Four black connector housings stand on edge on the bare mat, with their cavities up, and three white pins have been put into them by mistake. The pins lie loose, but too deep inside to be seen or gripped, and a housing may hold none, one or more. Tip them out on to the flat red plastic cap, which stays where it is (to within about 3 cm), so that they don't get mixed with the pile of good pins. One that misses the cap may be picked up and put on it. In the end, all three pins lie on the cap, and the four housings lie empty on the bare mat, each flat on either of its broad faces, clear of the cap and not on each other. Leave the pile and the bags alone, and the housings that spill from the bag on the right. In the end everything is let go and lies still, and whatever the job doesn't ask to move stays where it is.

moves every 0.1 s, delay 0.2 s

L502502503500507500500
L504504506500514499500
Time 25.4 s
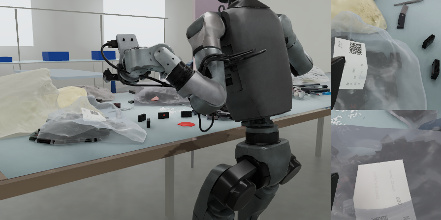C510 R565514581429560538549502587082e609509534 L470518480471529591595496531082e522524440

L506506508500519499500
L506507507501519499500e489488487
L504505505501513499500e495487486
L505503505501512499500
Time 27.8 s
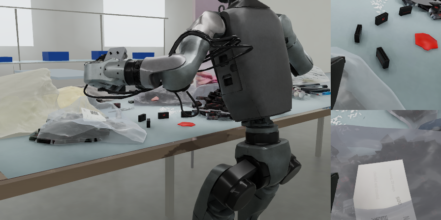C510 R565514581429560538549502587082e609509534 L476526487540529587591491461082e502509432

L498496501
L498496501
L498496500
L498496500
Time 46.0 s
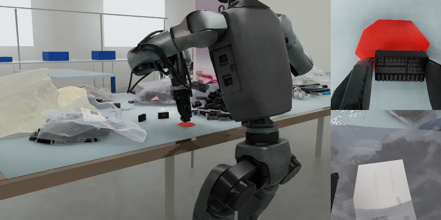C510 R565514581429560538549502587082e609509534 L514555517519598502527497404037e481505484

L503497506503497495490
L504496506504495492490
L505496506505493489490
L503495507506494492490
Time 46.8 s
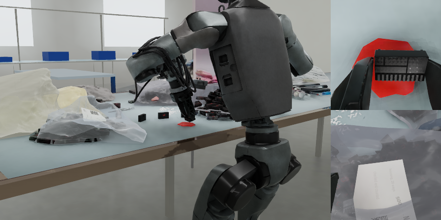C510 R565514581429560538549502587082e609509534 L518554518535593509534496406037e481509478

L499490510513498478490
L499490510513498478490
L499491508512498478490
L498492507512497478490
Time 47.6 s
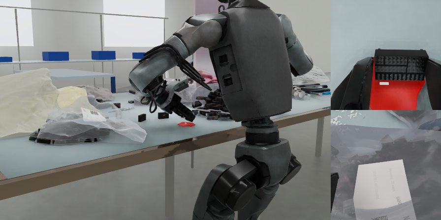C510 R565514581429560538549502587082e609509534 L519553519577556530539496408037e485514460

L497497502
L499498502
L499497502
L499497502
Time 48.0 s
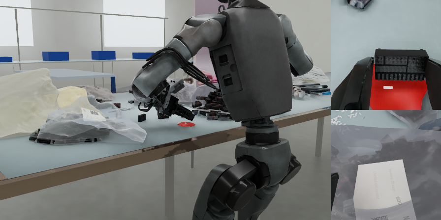C510 R565514581429560538549502587082e609509534 L518552519581547533539498408037e487517459

L499497502
L499497502
L499497502
L499498502
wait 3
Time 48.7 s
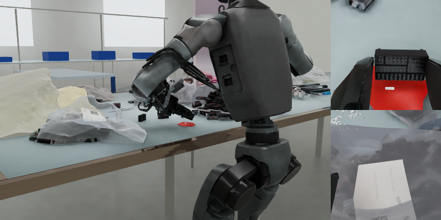C510 R565514581429560538549502587082e609509534 L518552520582547534539498408037e487517459

hold
L498500500497499507490
L496501499493498514490
L492502497490498520490
L490504495489498521490
L486505494490498520490
L484506494491498519490
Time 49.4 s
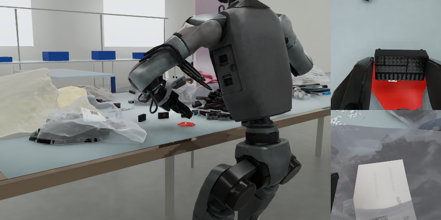C510 R565514581429560538549502587082e609509534 L516551520573561531541497409037e484513460

L485506495492498515490
L484506495493498514490
L483506494493498514490
L481505494493498515490
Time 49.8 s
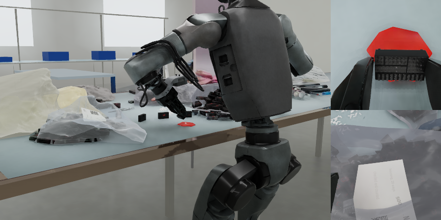C510 R565514581429560538549502587082e609509534 L511551518559577525543497410037e482509461

L481505494493499515490
L481505494493499515490
L482506494493498514490
L485505495494498511490
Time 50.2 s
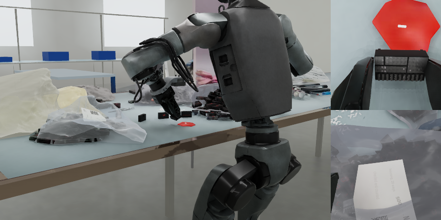C510 R565514581429560538549502587082e609509534 L506552517546587520545497411037e480506463

L486505495495498510490
L486504496496499510490
L486504497496499511490
L486504497496499511490
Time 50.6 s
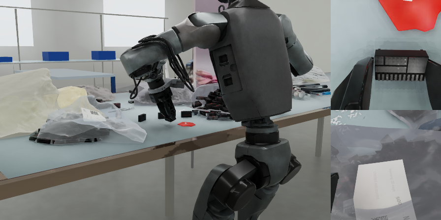C510 R565514581429560538549502587082e609509534 L502553515536592515546496411037e479505465

L488504497496499509490
L489503497496499509490
L490503498497499509490
L490503499497499509490
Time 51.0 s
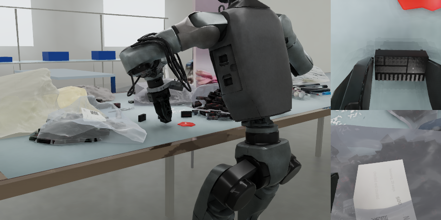C510 R565514581429560538549502587082e609509534 L498554514526596510547497412037e478504467

L491503499497499508490
L491503499497499508490
L491503499498499508490
L492502500498499507490
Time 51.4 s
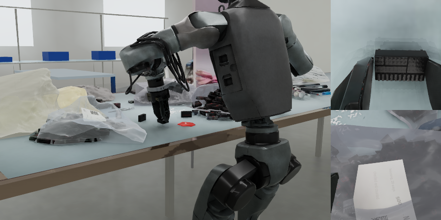C510 R565514581429560538549502587082e609509534 L496555514519598506548497412037e478503469

L493502500499499506490
L493503500499499506490
L492504500499499506490
L492503501499500507490
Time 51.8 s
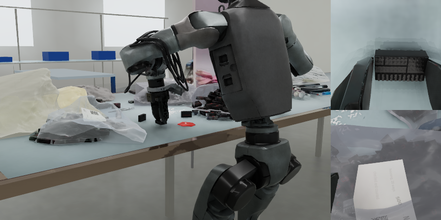C510 R565514581429560538549502587082e609509534 L494556513512599503549497413037e478503471

L491503501499500507490
L492504501498499507490
L493503501499499505490
L495502501500499504490
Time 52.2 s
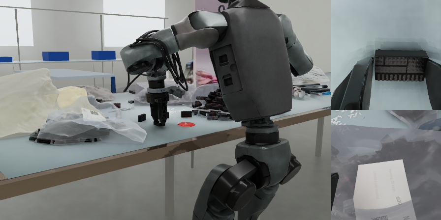C510 R565514581429560538549502587082e609509534 L493557512507600501549497413037e478503473

L495500501
L495500502
L496499502
L496499502
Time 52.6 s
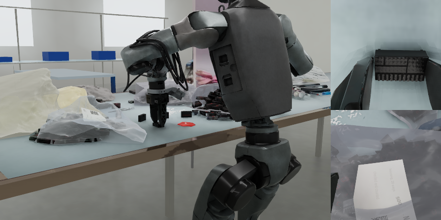C510 R565514581429560538549502587082e609509534 L493558512504600499549497413037e478503474

L496499502
L496500502
L496500502
L497500502
L497500502
L497500502
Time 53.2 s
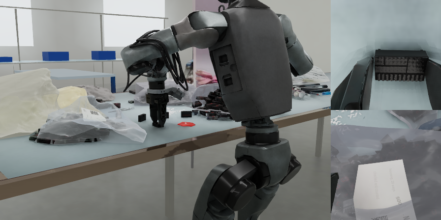C510 R565514581429560538549502587082e609509534 L492558512504600499549498413037e478503474

L498500502
L498499502
L498499502
L498499502
L498500502
L498499502
L498499502
L496494504502499500514
L495489507503498499511
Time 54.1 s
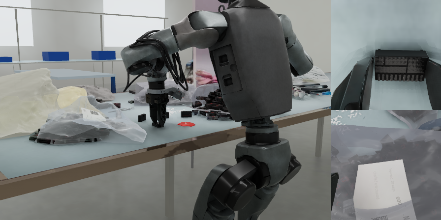C510 R565514581429560538549502587082e609509534 L492558512504600499549498413037e478503474

L494487508503497499508
L494488511505494496500
L492490513507490494500
L492492513508489493500
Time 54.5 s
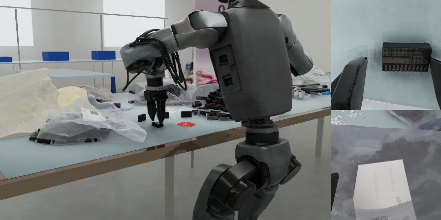C510 R565514581429560538549502587082e609509534 L491555514505600502551499414047e478502473

L491493515509489494500
L490493516509489494500
L488493518509489494500
L492495513506492496500
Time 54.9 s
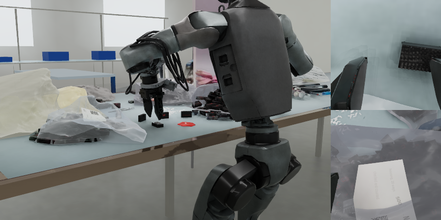C510 R565514581429560538549502587082e609509534 L489553518512599511561501421047e478503471

L492496513506493496500
L492497513506492495500
L491497514507491494500
L491497514507491495500
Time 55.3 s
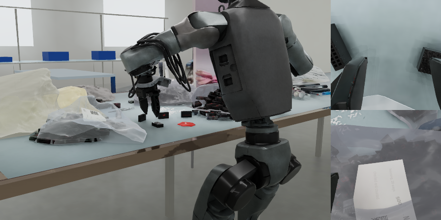C510 R565514581429560538549502587082e609509534 L486552522517597519569502427047e478504471

L494497509505494497500
L494498509504495498500
L494498508504495497500
L493499509505494496500
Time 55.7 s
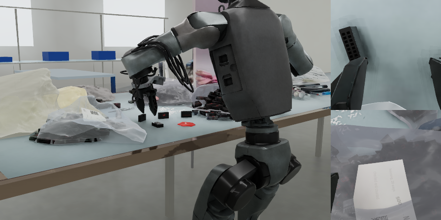C510 R565514581429560538549502587082e609509534 L484551525520594526575502434047e479506471

L493498509505493496500
L494498509505494497500
L494498508504495498500
L496499505503496499500
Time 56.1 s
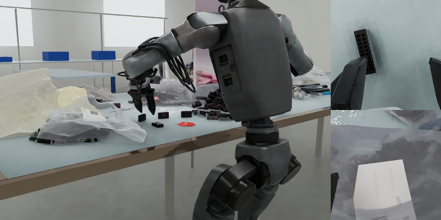C510 R565514581429560538549502587082e609509534 L483551528523592532579502439047e479507471

L496499505503496498500
L496499505503495497500
L495499506504495497500
L495499506504495497500
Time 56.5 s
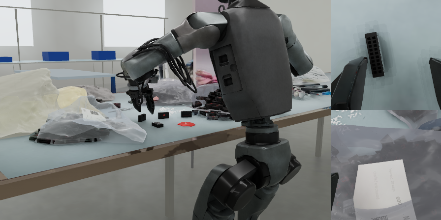C510 R565514581429560538549502587082e609509534 L482551529523591535582502442047e480508471

L496498506504495497500
L496498507504494497500
L496498507504494497500
L495499506505493496500
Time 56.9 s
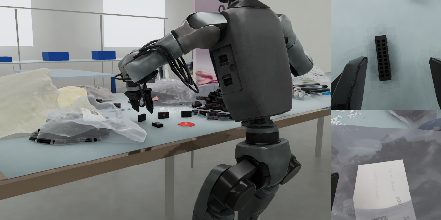C510 R565514581429560538549502587082e609509534 L481551531525588540585500447047e481509471

L495499506506492496500
L495498506507492495500
L496497506505494497500
L497498504503497499500
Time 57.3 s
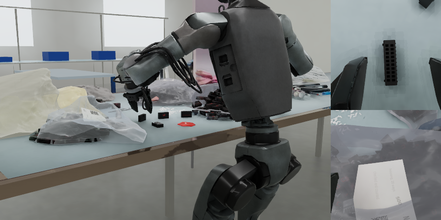C510 R565514581429560538549502587082e609509534 L480551533526585546589499454047e481511470

L498499502
hold
hold
hold
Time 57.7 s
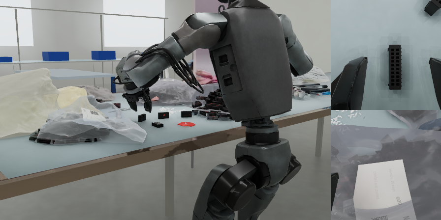C510 R565514581429560538549502587082e609509534 L480551534526583550590498456047e482511470

L498505499500498500495
L498511498500498500495
L498511498500498500492
L498509500501499500492
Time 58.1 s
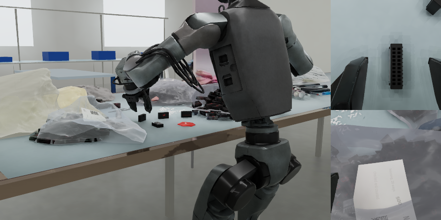C510 R565514581429560538549502587082e609509534 L479552534525583550590498457045e482512470

L498508501501500500492
L499505501500500501492
L499502500500500501492
L500501499500500501492
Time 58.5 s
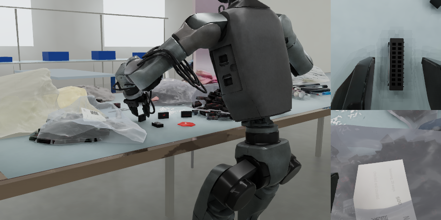C510 R565514581429560538549502587082e609509534 L479555533526582551591497458036e483513469

L500501500500500501492
L499500500500500501492
L499500501500500501492
L499500501500500501492
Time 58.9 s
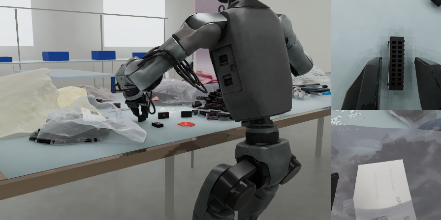C510 R565514581429560538549502587082e609509534 L479556533526582551591497459023e483513469

L499500501500500501492
L499500500500500501492
L499500501500501501494
L499499500500501501495
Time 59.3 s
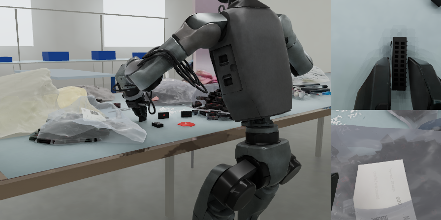C510 R565514581429560538549502587082e609509534 L479556533525582551591497459012e483513469

L499499500500500501495
L503496500500500501495
L505493499500500501506
L510492497499499496500
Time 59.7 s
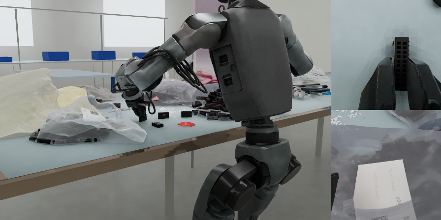C510 R565514581429560538549502587082e609509534 L479555533525582551591498459010e483513469

L512493495497497492500
L516494494496496489500
L517495494496497489500
L517495495497497488500
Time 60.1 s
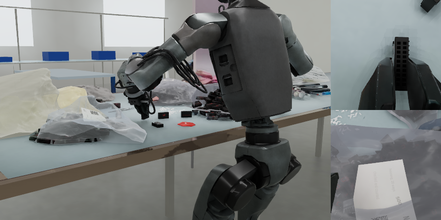C510 R565514581429560538549502587082e609509534 L481553533526582550592495460010e483513469

L518497494496496487500
L519498494496496486500
L515498495497497489500
L514498495497497490500
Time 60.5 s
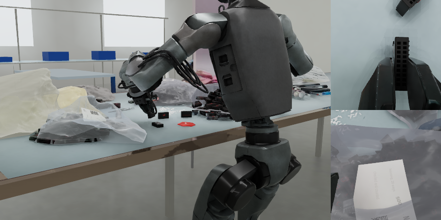C510 R565514581429560538549502587082e609509534 L486552531534581548592482465010e484514469

L515499495497497489500
L517499495497497488500
L516499495497497489500
L511499496498498493500
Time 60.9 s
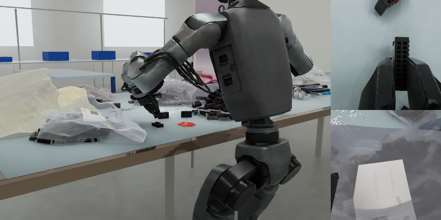C510 R565514581429560538549502587082e609509534 L492552529543577547590467471010e485515469

L510500497498499493500
L509500497498498493500
L511501497497498491500
L511501496497498492500
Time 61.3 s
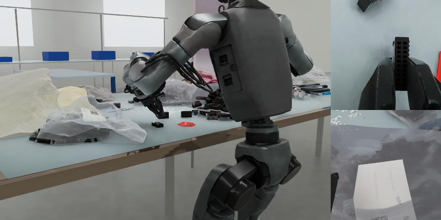C510 R565514581429560538549502587082e609509534 L495551528549574547587459474010e486517469

L510501496497498492500
L510501496498498493500
L507500498499499495500
L506501498498499495500
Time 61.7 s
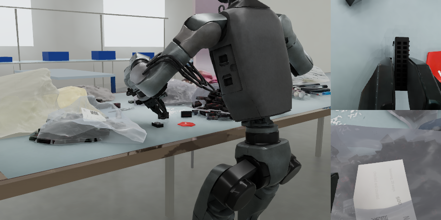C510 R565514581429560538549502587082e609509534 L498552527553571546584451478010e487518469

L506501498498499494500
L507501498498499493500
L508501498498499493500
L509501497498498492500
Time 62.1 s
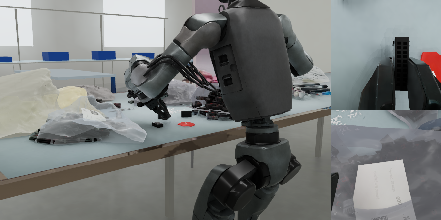C510 R565514581429560538549502587082e609509534 L500552527556569546582446481010e488519469

L509501496497498492500
L508501497498498493500e498498497
L507502497498499493500e497497497
L507503498498499492500
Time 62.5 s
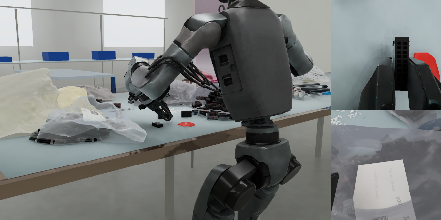C510 R565514581429560538549502587082e609509534 L501552526560566546578440485010e489520469

L507504498498499492500
L506504498498499493500
L506502499499500495500
L505501499499501497500
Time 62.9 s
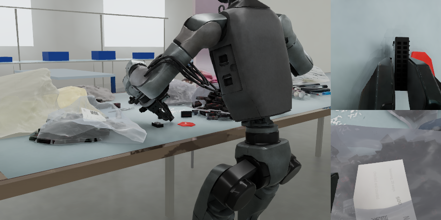C510 R565514581429560538549502587082e609509534 L502553526563562546574434488010e488519469

L505500499
L504500499
L504499499
L504499499
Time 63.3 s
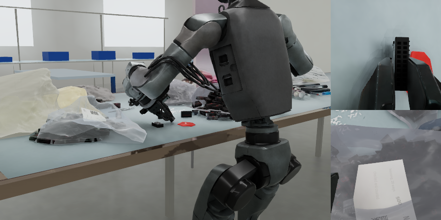C510 R565514581429560538549502587082e609509534 L503554526564561546573432489010e488519469

L504499499
L503499499
L503499499
L503499499
L503500499
L503499499
L503500500
L502500499
L502500499
L502500500
L502500500
L502500499
L502499500
L502499500
L502499500
L502499500
L502493500501505502540
L502488499502510505540
L502486498502513507532
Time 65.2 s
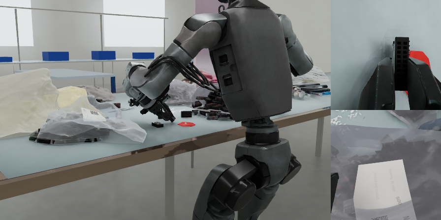C510 R565514581429560538549502587082e609509534 L503554526565561545572432488015e488519469

L502493497502515508512
L502500498502517510500
L501505498503519512500
L500506498503520513500
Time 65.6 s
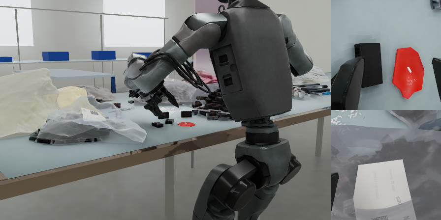C510 R565514581429560538549502587082e609509534 L504549526567565537574438475052e485515471

L499506498503520513500
L499506499503520513500
L499506499503520512500
L498506499503520513500
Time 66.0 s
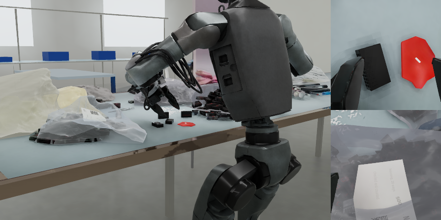C510 R565514581429560538549502587082e609509534 L504550525564572525574450455052e482511474

L497506499503519513500
L497506499504519513500
L497505499504520513500
L497504499504520513500
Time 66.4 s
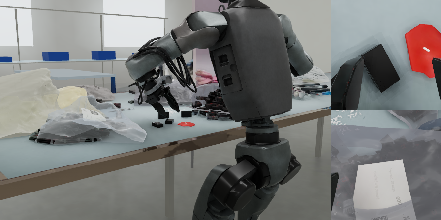C510 R565514581429560538549502587082e609509534 L504551525558580513567462436052e481508477

L497504500504520513500
L497504500504520513500
L496504500504520514500
L497504500504520513500
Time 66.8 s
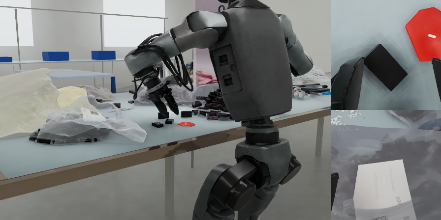C510 R565514581429560538549502587082e609509534 L504553525549587504554474420052e480506480

L498504501504520513500
L498503501505520513500
L497503501505520513500e498489507
L497503501505520513500e498488507
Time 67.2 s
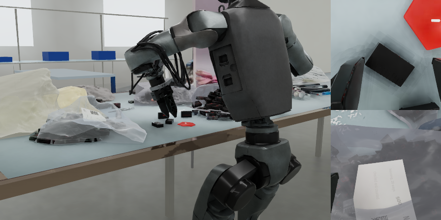C510 R565514581429560538549502587082e609509534 L503554524538592499539483410052e480504482

L497504501504520513500
L498506500504520513500
L497506502505519512500
L497506503505518512500
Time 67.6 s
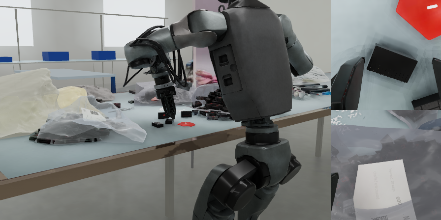C510 R565514581429560538549502587082e609509534 L503555524522597495515491402052e479500484

L497504504504514509500
L497504504504513509500
L497504503504513509500
L498504504504514509500
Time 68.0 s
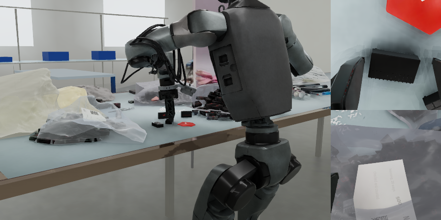C510 R565514581429560538549502587082e609509534 L502557524511599495498495400052e479499486

L498502504503509506500
L498501504503505504500
L498499504502502502500
L498499504
